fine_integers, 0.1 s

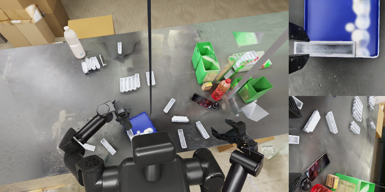R 272 -446 236, 76 29 -58, 38 -92 3, 103. L 394 155 68, 0 0 -100, -40 92 0, 25. Camera -26 19 1268, 46 -2 -89, -9 -100 -2
27191,-44646,23596,-26105,-5354,-13569,10300,39397,15453,6838,6343,-30754,60,2549

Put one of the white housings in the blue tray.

27191,-44645,23596,-26105,-5354,-13569,10300,39380,15689,5652,6316,-30755,-96,0
